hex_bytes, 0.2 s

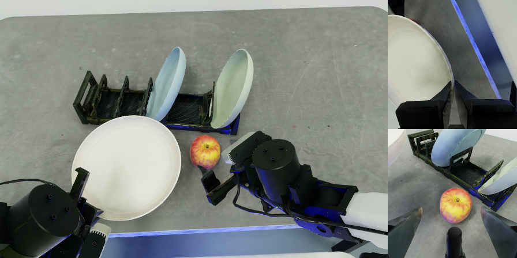R 49 519 297, -55 51 67, 77 0 63, 86. L -164 484 168, 29 81 51, -37 59 -72, 4. Camera 610, 0 82 58, 100 0 0

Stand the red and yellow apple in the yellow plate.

7FD8018038008008000047FD8038027F980380FFFF
